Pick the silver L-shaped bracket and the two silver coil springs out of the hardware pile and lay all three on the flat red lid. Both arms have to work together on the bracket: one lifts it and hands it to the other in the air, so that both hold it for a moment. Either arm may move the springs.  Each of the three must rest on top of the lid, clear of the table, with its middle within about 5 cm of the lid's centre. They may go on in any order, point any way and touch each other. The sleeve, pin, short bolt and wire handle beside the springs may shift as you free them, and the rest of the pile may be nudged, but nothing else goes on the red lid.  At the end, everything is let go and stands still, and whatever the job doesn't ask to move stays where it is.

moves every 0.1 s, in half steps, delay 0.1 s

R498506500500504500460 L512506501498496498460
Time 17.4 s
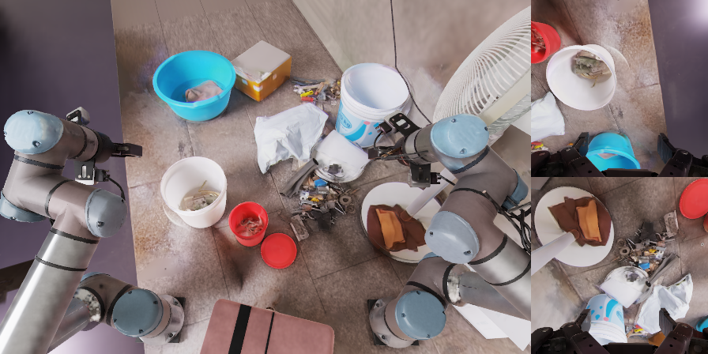C559 R587669367501588548400501501087 L402667368503587549400503501088

R494514498498506500460 L524512502496492498460
R486534499496516502460 L559532508488482495460
R480552497494524502490 L589548512482472493490
R468582496492536503460 L636572519473458490460
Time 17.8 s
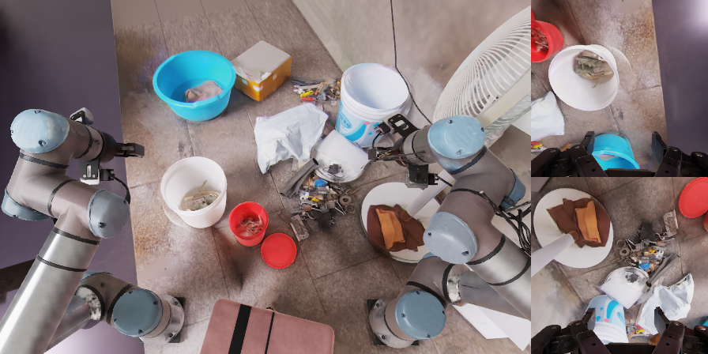C559 R587669367502588548400500503077 L404668368502588548400503499075

R460604495490548503469 L672590523467448486473
R451624493488556505484 L698600527461440485486
R447634491488560505484 L714608528459434485486
R445640492488564505490 L726614527457430483500
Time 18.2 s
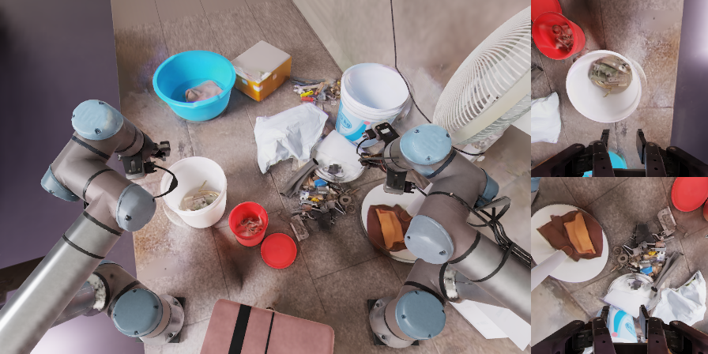C559 R582682366509590543402499522038 L424678372499594535403508477036

R443642492488564505500 L732618527455428483500
R445642494486566507500 L738620528453426483500
R447644493485568509500 L740622528453426483500
R458638499483570511500 L743622530453426481500
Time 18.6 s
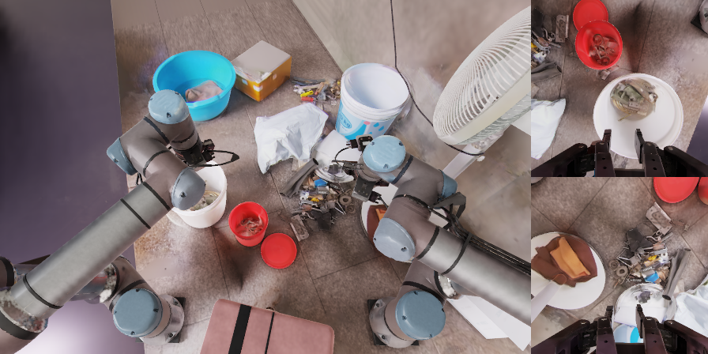C559 R575699366517592535412499547032 L451693375499599516415507448034

R466632504483570515500 L745622530453426481500
R481622511483570519500 L745624532453426481500
R489614517482572523500 L745624532453426481500
R497608522482572527500 L741626532453428481500
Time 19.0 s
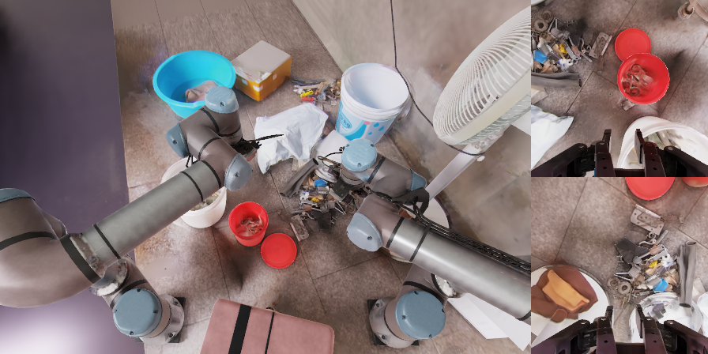C559 R571715366520595522429498570031 L480707379505600497435500424034

R502604526482572529500 L735628531455428481500
R506600528482570531500 L716634526457432483500
R508598528482570531500 L698640521459436485500
R508588526484564529500 L671652515463442486500
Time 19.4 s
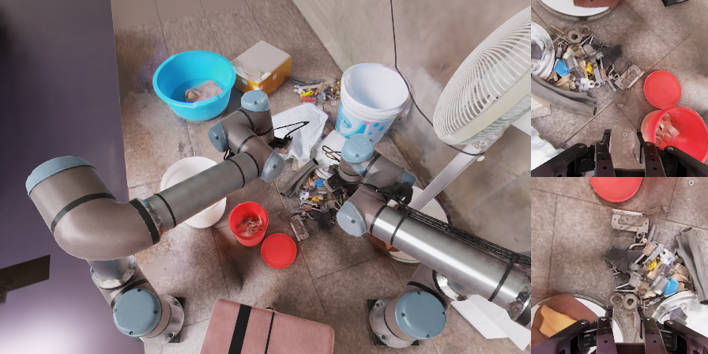C559 R571727369513599510453497588031 L508723383516597481460488409034

R506580524486558525500 L651662508467448486500
R505562520489544521500 L623654504471456488500
R503546514491534515500 L600644501475462490500
R503530510495522510500 L572616499481472491500
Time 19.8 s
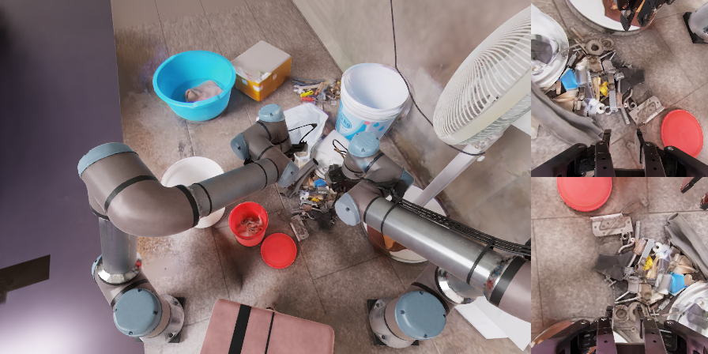C559 R572737372503600502476499597031 L527741384527592472481477405034

R502518506496512506500 L552590499486478495500
R500510502498506502500 L534560498490486497500
R500504502 L520536499494492498500
L512520497
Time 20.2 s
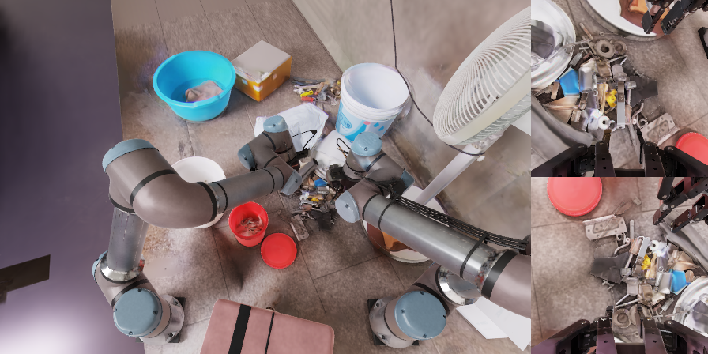C559 R572740372500600500483500599031 L534753384533589469490471405034

L506510498
L504506498
L502504498
hold
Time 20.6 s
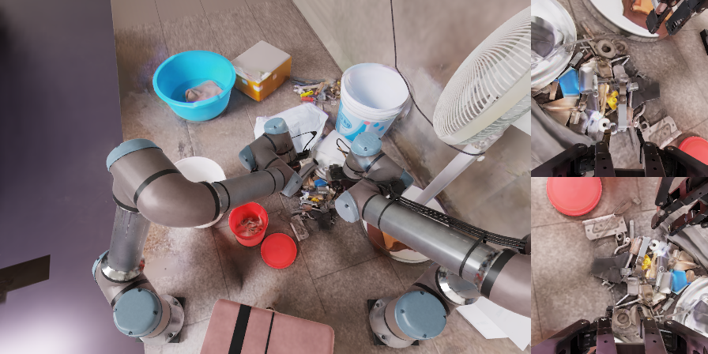C559 R572740372500600500483500599031 L535754384533589469491470405034

hold
hold
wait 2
L502506498500500502494
L506514496502500502494
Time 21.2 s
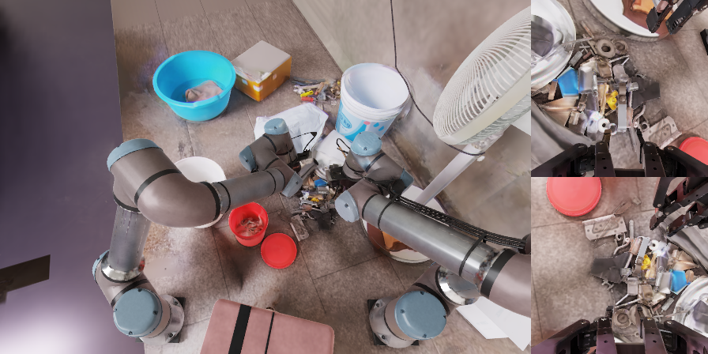C559 R572740373500600500483500599031 L535755384533589468491470405034

L513532489502500504494
L519548485504500506490
L521556481502500506500
L521558481502500506500
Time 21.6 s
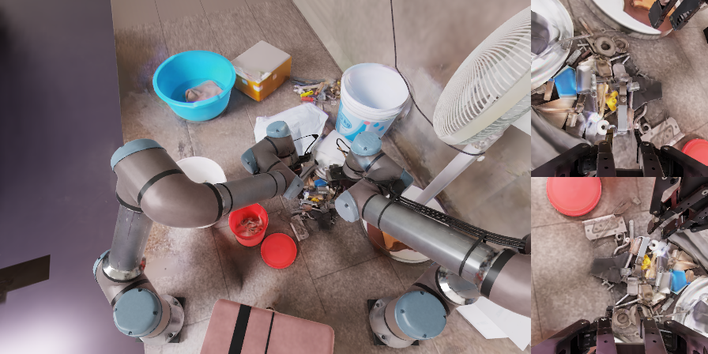C559 R572740373500600500483500599031 L537758383532590469491470405027

L517548485
L513538487
L510524493
L506514496
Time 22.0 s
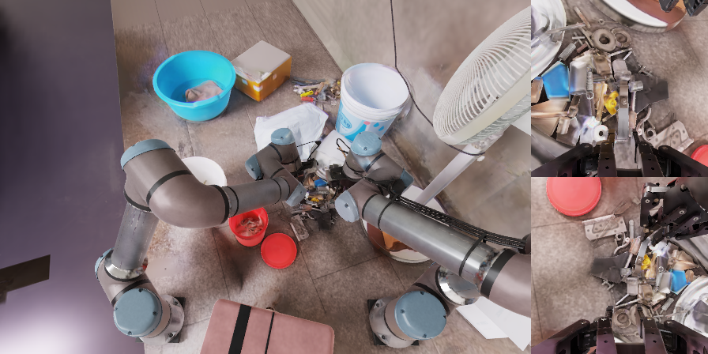C559 R572740373500600500483500599031 L539764381530590470492471405023

L502508498500500500477
L500504500500500500477
L500502500500500500477
hold
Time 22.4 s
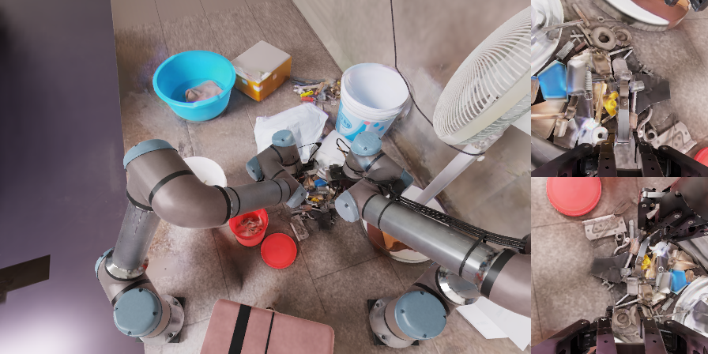C559 R572740373500600500483500599031 L539765380530590470492471405019

L500500500500500500485
L500500500500500500485
L500494502500500500485
L500490502
R494500498500500506500 L500474500502498500490
R486498497499500510500 L500458500504496500490
R467494492495500522500 L491438489512490499490
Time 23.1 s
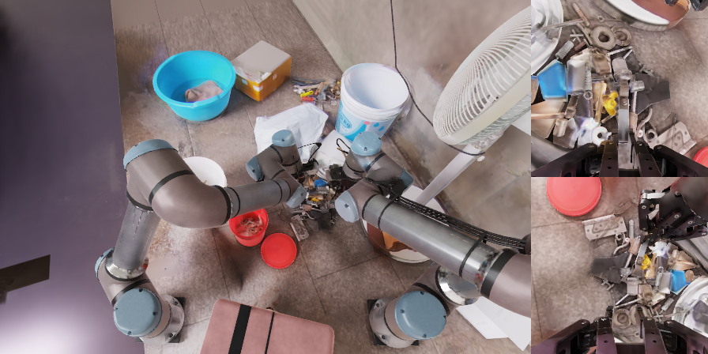C559 R572740373500600500483500599031 L539765380530591470492471405015

R449490489494500534500 L484422475518486499490
R425484485491500549500 L469414452528476500490
R405478482490502563500 L458408435538468499490
R402476480490500565500 L451412425542466499490
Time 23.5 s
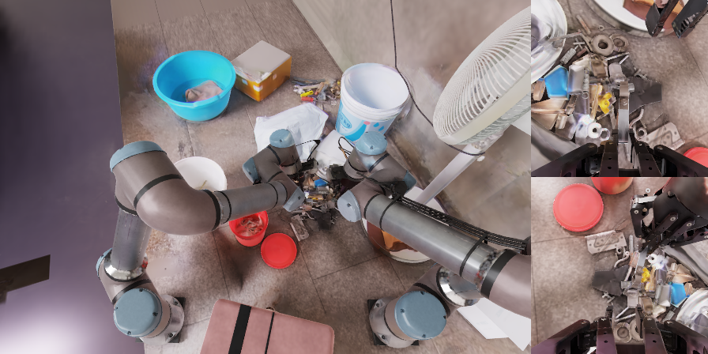C559 R566739371487599498483500599031 L538757377531592478498477403015

R405476482490500563500 L449418423542464497490
R423480485491500551500 L458434437536470498490
R441484488493500541500 L465448450528476496490
R461490493496500526500 L478464467518484497490
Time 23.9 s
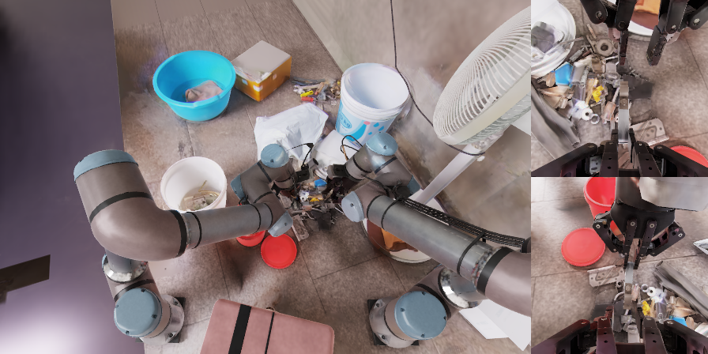C559 R555736369462592494483500599031 L532748368533594498511494401015

R478496495497500516500 L487476481512490497490
R488498497499500508500 L493486490506496498490
R494500498 L498490496
L498494498
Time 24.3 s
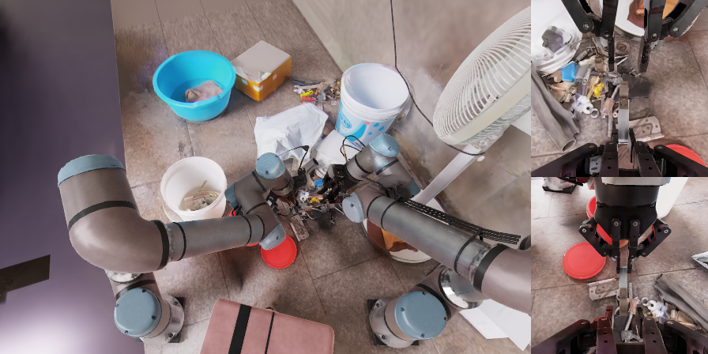C559 R551735368454589493483500599031 L530745365533594505516499401015

L500494500
L500496500
hold
hold
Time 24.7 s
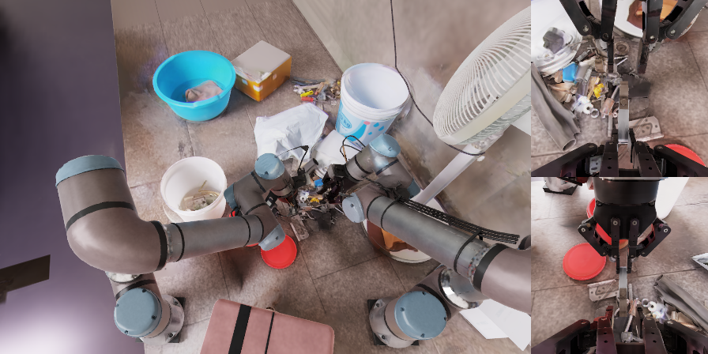C559 R551735368454588493483500599031 L530744365534594505516500401015

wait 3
R498508500
R494516498
R484534497502502498500
R476550494
R472556494
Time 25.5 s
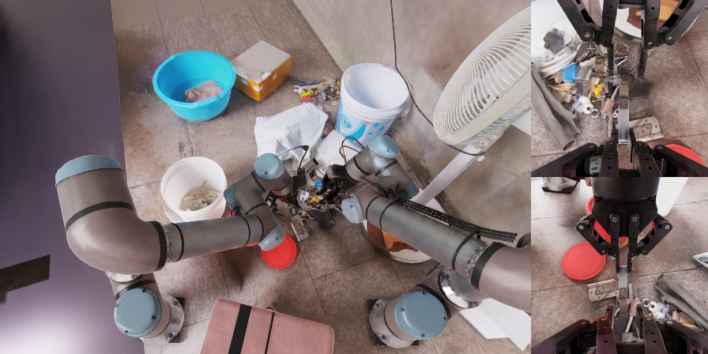C559 R550737368454588493484500599031 L530744365534594506516500401015

R472558494
R476548494
R482536495
R488524497502500498468
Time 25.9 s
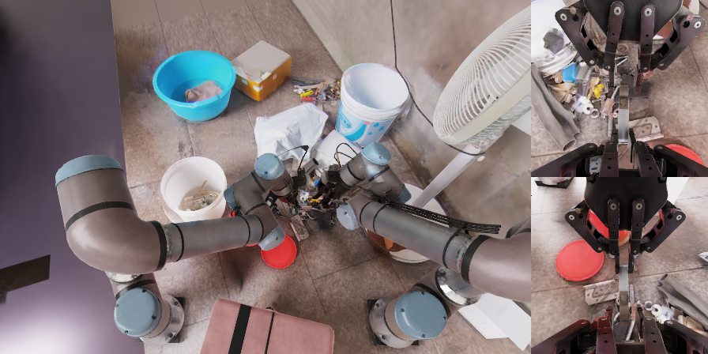C559 R547743368455589493485499599031 L530744365534594506516500401015

R492512499502500498468
R496506498502500498468
hold
R498502500500500500478
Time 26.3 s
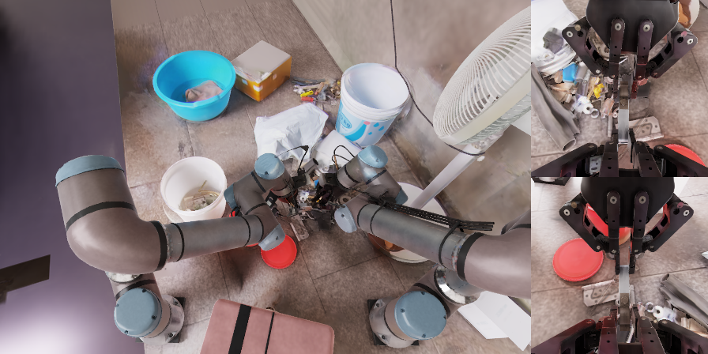C559 R546746367455589494485499599018 L530744365534594505516500401015

R498500500500500500485
R500500500500500500485
R500500500500500500485
L500498500500500500525
L500498500500500500525
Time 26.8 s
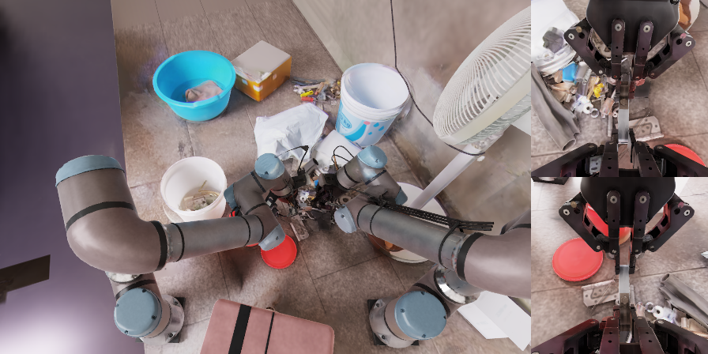C559 R546746367455589494485499599015 L530744365534594505516500401015

L498490500500500500525
L494482500500500500525
R493504488500502502490 L484462499500498500518
R486506475500506504490 L472444500
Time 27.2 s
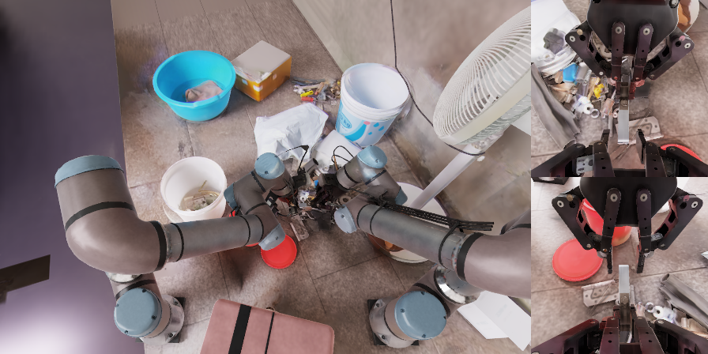C559 R546746367455589494485499599015 L530743365534594505516500401039

R464516438499514508490 L451426509500496500500
R446524405499524510490 L431416521500492500500
R428534375499532514490 L404418538500488498500
R416540351499538516490 L385422554500484498500
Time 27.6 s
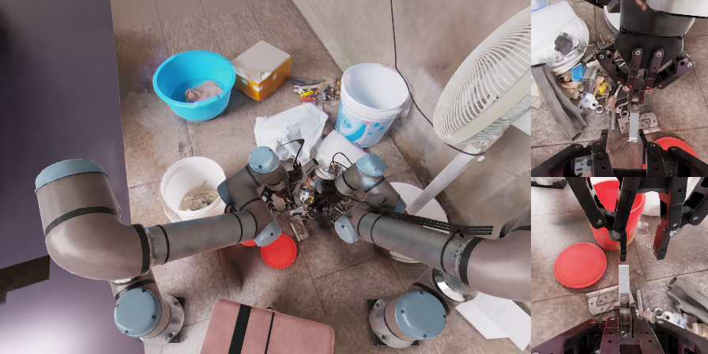C559 R542748361453588496490499599015 L525735366534594506518500402040

R409544338499542518490 L368430565502482496500
R407546330499542518490 L356438572502480496500
R413552339499538516490 L362446569502480496500
R420556353499532514490 L370454567500480498500
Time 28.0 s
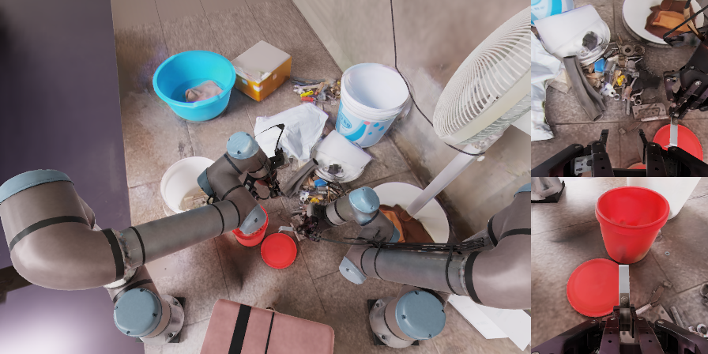C559 R531754342448585504506499600015 L510726374535593509525500403040

R438562380499522512490 L395464553500484498500
R450564405499514508490 L418474539500488500500
R466560434500508506490 L448482526500492500500
R477554455 L469488514
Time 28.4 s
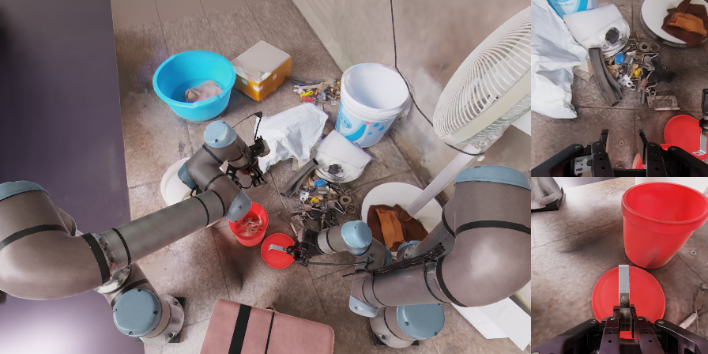C559 R522761327444583510517500599015 L497721381535593512532500405040

R486542473 L482494507
R493530484 L492498503
R497518492500500500514 L496500500
R500510498500500500510
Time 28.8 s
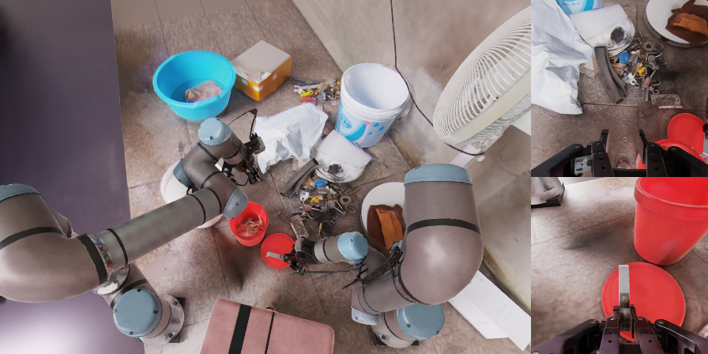C559 R520767322444582511518500598015 L494720382535593513533500406040

R500504500500500500510
R500502500500500500510
R500500500500500500509
hold
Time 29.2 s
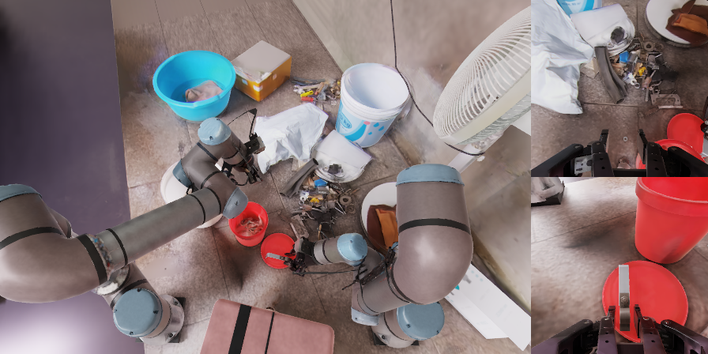C559 R520768322444582511518500598025 L494720382535593513533500406040

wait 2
R502490500
R506480500
R521458509500502498500
R535438518500504494500
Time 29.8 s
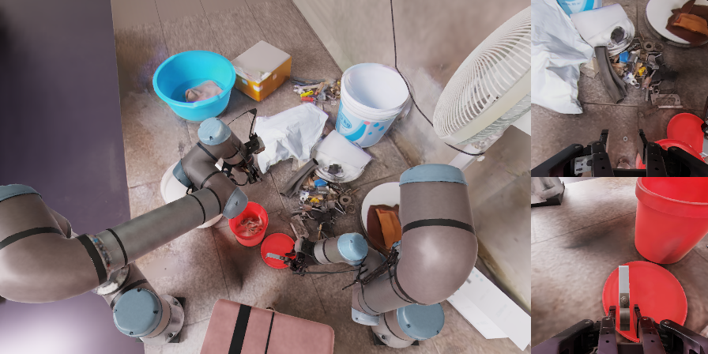C559 R520767322444582511518500598025 L494720382535593513533500406040

R561432550499510486490
R586432581498516476490
R610444619498524466490
R630454650495530458490
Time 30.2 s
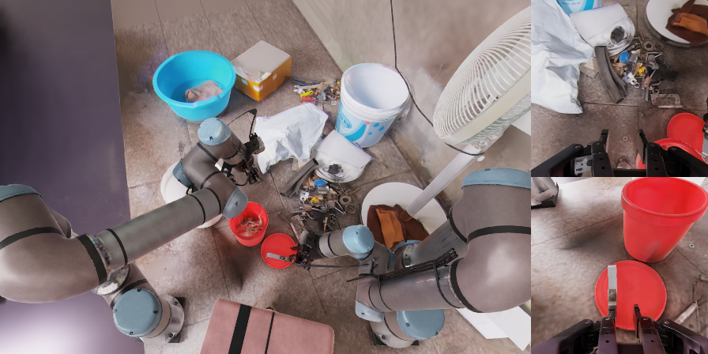C559 R527760327449585512522499598022 L494720382535593513533500406040

R646464673495534452500
R657468686495538448500
R661472692495538448500
R663474694494538446500
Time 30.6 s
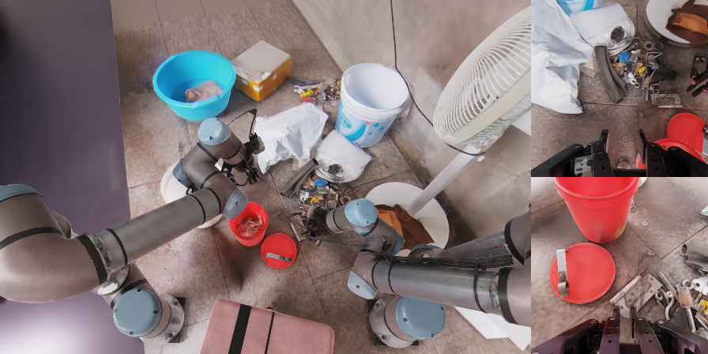C559 R543756347468593517534495594015 L494720382535593513533500406040

R659482688495536448500
R654488682495534450500
R644504669497530456500
R633518656497528460500
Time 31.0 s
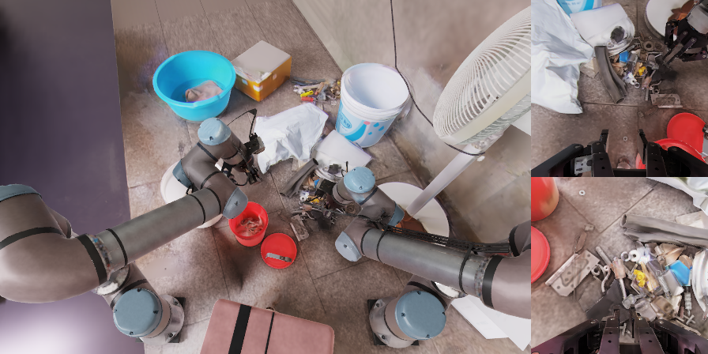C559 R561753370491598518547488588015 L494720382535593513533500406040

R617532637498522468500
R604542619498520474500
R580538593499514480500
R561534570499510486500
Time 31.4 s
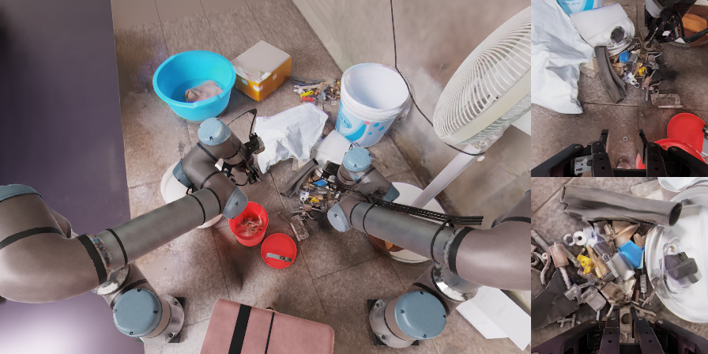C559 R576756387507598517553482583015 L494720382535593513533500406040

R539522546499506490500
R524514526500504494500
R513506515
R507502508
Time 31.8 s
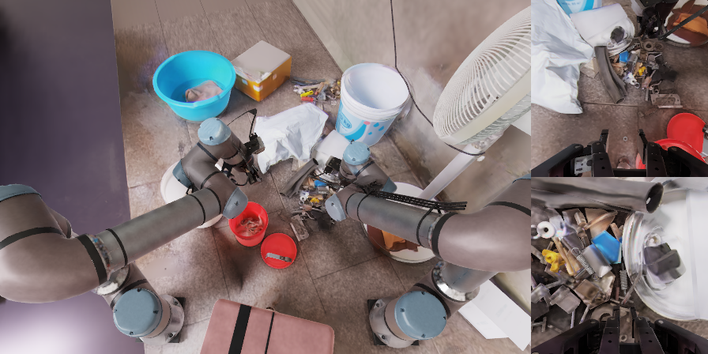C559 R581759393512598516555480581015 L494720382535593513533500406040

R502502504
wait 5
R498508502
R494518504
R491536511
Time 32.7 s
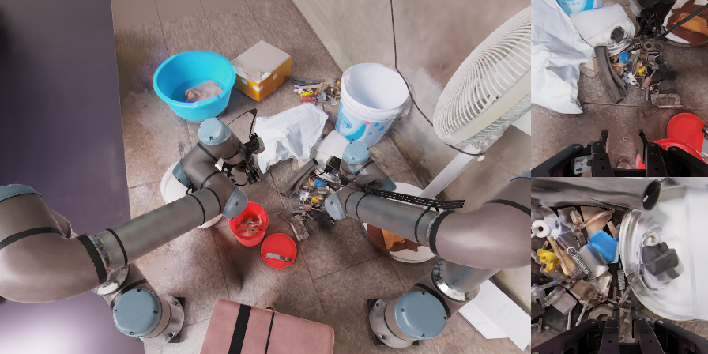C559 R582760394513598516555479581015 L494720382535593513533500406040

R487552515
R487556517498502502500
R487556517
R487548513492502505500
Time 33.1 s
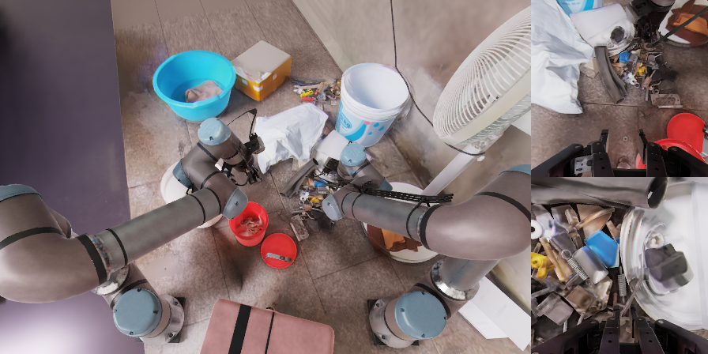C559 R581765396513598516555479581015 L494720382535593513533500406040

R491540509490504507500
R492530505488504507500
R494522502489502509500
R496514500492502507500
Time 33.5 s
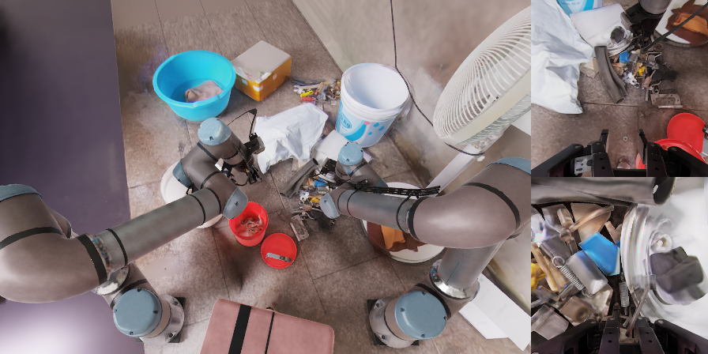C559 R580771397511599513557483580015 L494720382535593513533500406040

R498508500494500504500
R498506498496500502485
R500504496496500500485
R500504496498500500485
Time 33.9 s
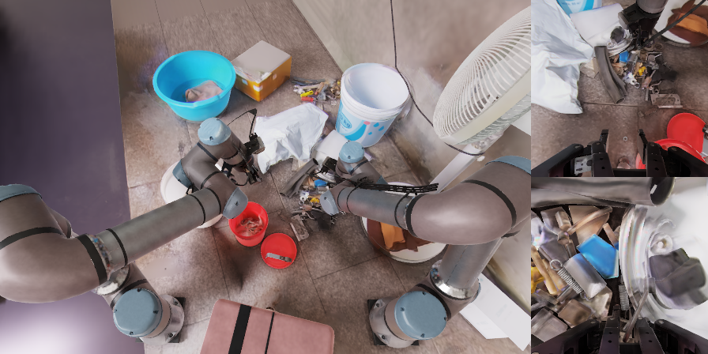C559 R579771398509599510558486580015 L494720382535593513533500406040

R500504496
R502500496498500500490
R502500496498500500490
R502500496498500500490
R502500496
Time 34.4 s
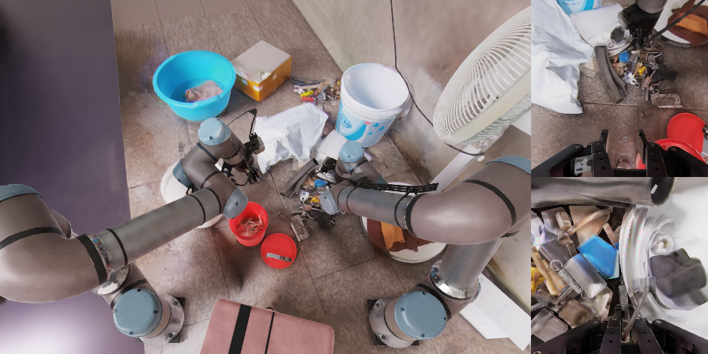C559 R579771398509599510558487580010 L494720382535593513533500406040

R500500496
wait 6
R502498494
R506494494
R511484485
R517476481
R520458469
